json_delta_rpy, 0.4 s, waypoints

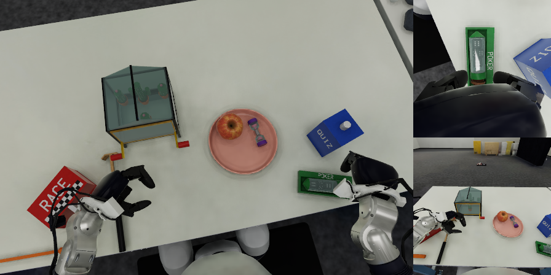R 217 -341 107, 6 14 -99, 95 -30 2, 37, tips -20 60 131, -21 104 125, -47 35 52. L 266 131 125, -27 -77 -57, 94 -33 0, 27, tips 21 67 131, 17 96 129, 49 36 55. Camera 181 6 755, 30 -5 -95, -18 -98 0

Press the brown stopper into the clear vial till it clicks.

{"right": {"position": {"x": -1.4, "y": -4.9, "z": -25.6}, "rotation": {"roll": 0.5, "pitch": 0.4, "yaw": -0.2}, "grip": 0.44, "thumb": {"thumb_x": 0.1, "thumb_y": 0.7, "thumb_z": -0.1}, "index": {"index_x": 0.1, "index_y": -0.3, "index_z": -0.1}}, "left": {"position": {"x": 0.0, "y": 0.1, "z": -0.2}, "grip": 0.35, "thumb": {"thumb_x": 0.0, "thumb_y": 0.3, "thumb_z": -0.1}, "index": {"index_x": 0.0, "index_y": -0.1, "index_z": 0.0}, "middle": {"middle_x": 0.0, "middle_y": 0.0, "middle_z": -0.1}}}
